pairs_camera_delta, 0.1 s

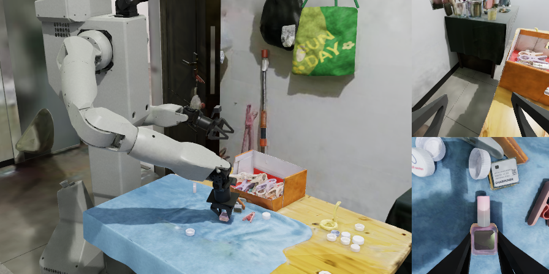R 69 284 1747, 10 80 60, 93 13 -33, 33. L 104 -13 2177, 89 41 -18, -33 33 -88, 90. Camera 889, 0 -94 -34

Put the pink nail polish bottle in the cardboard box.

R: position x=+3 y=-34 z=-14 rotation rx=-0.1 ry=+0.5 rz=-0.2 grip=-14 | L: position x=-1 y=+0 z=-2 grip=-1
